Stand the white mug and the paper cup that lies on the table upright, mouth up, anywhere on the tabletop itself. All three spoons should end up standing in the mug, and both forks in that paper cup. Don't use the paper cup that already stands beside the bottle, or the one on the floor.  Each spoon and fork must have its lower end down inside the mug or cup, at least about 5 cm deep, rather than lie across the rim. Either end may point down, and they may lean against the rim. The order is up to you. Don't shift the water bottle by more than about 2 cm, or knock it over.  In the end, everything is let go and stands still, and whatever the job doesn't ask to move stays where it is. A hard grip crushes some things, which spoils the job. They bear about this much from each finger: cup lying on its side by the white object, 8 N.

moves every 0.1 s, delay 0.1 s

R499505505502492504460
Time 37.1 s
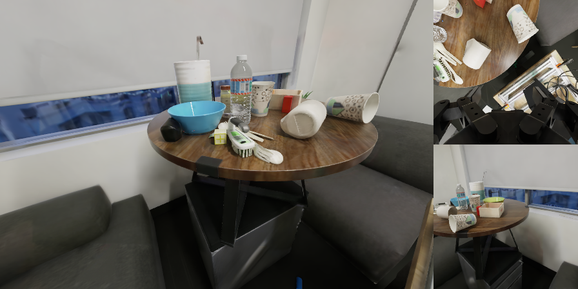C528 R588473333499600498600501491085

R499511509503484508460
R498518515506473514460
R497524519507465518490
R497528521509460521460
R496531523509457522464
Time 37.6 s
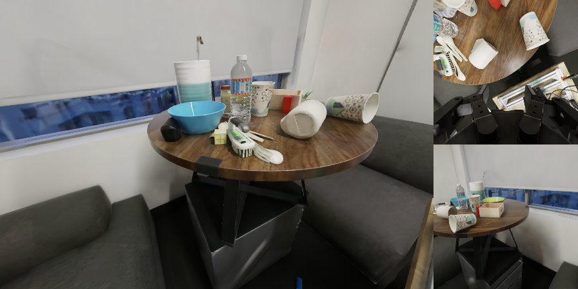C528 R587476336489599501599511511053

R496532523510456523478
R496532524510455523479
R496532524510455524487
R496532524510455524500
R496532523510455524500
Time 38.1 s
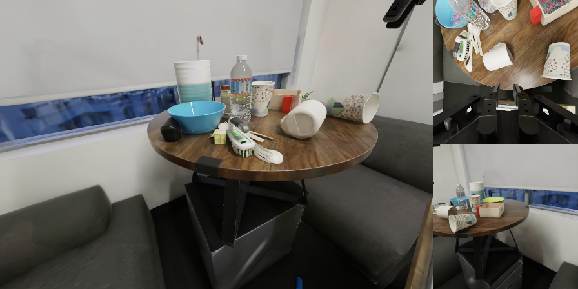C528 R586485344465594500578529555024

R497533523510455524500
R497533522510455524500
R497533522509455524500
R497532522509455524500
R497532522509455524500
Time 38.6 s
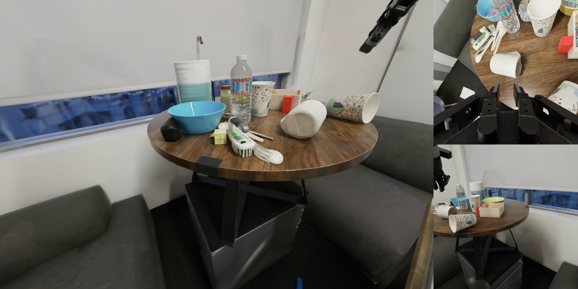C528 R585494351446583488535535587024

R496532522510455524500
R496533521510455525500
R495535519510455525500
R495536518509455525500
R493540515509455524500
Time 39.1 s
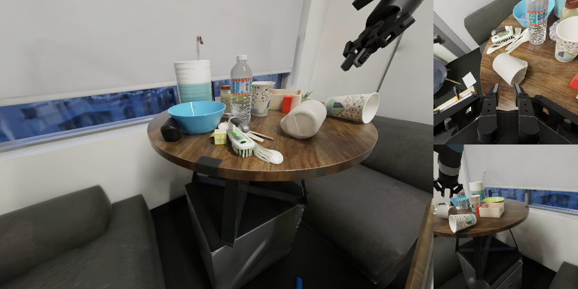C528 R584504358438571468482528594024

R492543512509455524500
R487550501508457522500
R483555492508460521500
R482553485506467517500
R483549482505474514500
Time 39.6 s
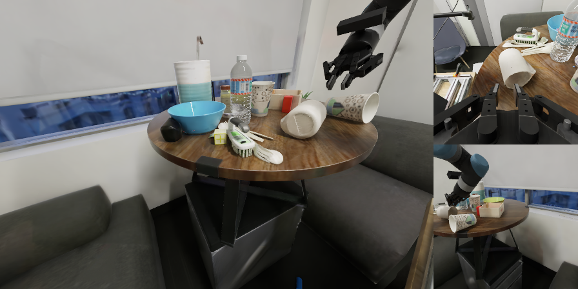C528 R581517360442561446438509578024

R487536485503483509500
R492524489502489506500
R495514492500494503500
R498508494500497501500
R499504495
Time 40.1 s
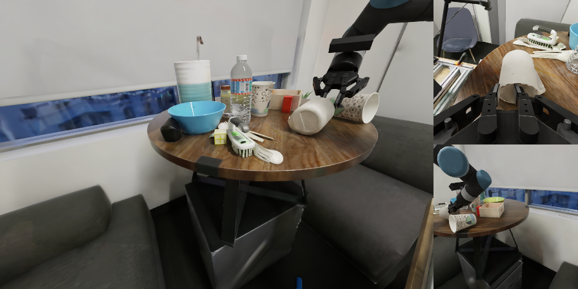C528 R578527357447558438424500565024

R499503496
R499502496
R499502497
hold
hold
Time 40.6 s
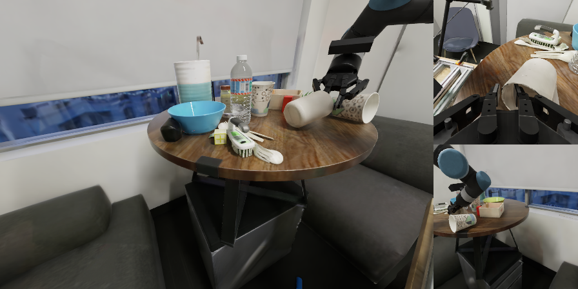C528 R577528356447558438424500564024

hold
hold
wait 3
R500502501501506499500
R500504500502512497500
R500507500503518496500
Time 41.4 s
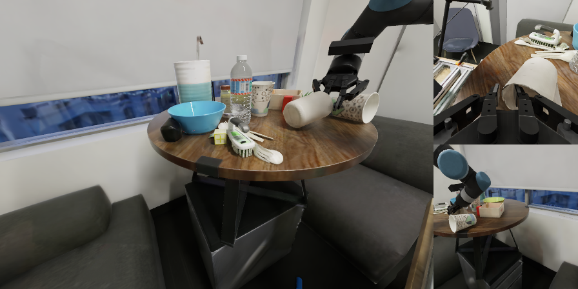C528 R577528356447558438424500565024

R500508500504522494500
R500509500505524494500
R500509501505526493500
R500509501506526493500
R500509501506527493500
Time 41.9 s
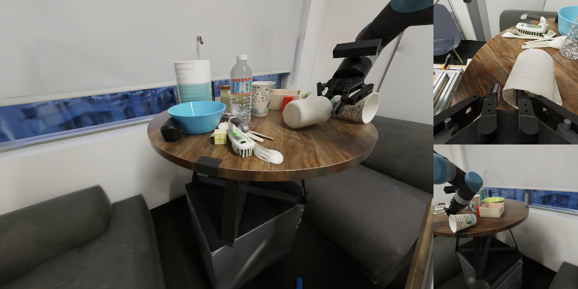C528 R577531355438563453440502580024

R500509501506526493500
R501508501505525494500
R501505501504519496500
R501503501503513497500
R501500501502507498500
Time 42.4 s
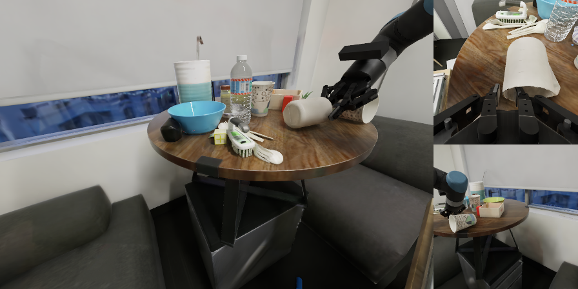C528 R577535355434569472463501593024

R501499501502504499500
R501498502
R501498502
R501498502
R501498502
